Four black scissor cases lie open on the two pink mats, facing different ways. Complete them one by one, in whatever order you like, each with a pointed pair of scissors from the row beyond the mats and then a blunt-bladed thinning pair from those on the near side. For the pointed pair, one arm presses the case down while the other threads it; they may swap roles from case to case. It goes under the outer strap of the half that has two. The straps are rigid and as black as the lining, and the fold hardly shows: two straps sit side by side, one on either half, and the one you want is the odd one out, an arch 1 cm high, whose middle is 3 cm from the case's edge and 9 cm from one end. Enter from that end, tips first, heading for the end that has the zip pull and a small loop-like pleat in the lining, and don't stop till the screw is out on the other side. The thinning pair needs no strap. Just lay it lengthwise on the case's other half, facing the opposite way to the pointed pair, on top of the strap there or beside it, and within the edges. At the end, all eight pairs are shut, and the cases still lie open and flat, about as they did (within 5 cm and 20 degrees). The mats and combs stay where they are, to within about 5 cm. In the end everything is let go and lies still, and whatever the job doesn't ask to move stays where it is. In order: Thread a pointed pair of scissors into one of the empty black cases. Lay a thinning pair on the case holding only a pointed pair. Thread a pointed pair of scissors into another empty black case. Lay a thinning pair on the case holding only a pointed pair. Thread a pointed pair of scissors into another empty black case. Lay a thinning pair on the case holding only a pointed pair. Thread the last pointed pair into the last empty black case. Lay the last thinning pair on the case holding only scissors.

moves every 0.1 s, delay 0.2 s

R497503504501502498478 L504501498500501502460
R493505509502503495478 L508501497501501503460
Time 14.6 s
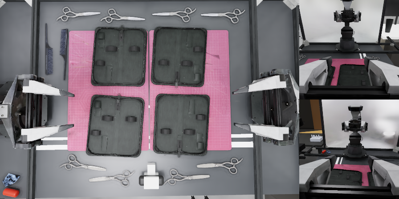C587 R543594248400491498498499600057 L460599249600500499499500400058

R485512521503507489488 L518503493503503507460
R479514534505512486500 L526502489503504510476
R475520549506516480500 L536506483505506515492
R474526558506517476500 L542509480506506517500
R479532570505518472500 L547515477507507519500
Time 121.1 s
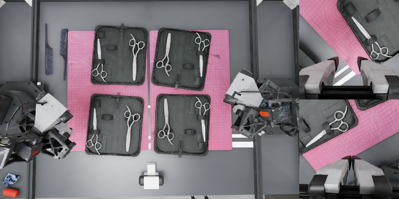C587 R565645250486599509553499585000 L436644237510599513576501436033

hold
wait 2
R500500500500500500536
R500500500500499500536
R500500500500500500525
R500500500500500500506
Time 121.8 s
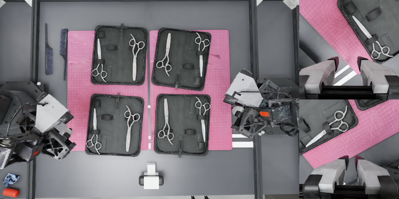C587 R565645250486599509553499585019 L435645237510599513576501435033

hold
hold
hold
hold
hold
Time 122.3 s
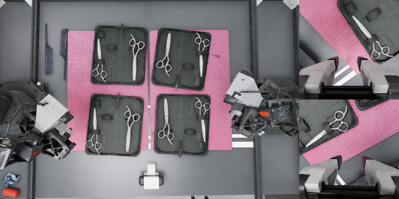C587 R565645250486599509553499585034 L435645237510599513576501435033

hold
hold
hold
hold
hold
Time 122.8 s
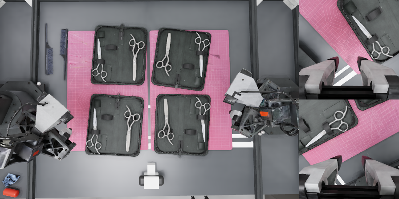C587 R565645250486599509553499585034 L435645237510599513576501435033

hold
hold
hold
hold
hold
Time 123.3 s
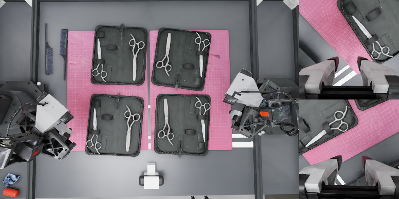C587 R565645250486599509553499585034 L435645237510599513576501435033

done
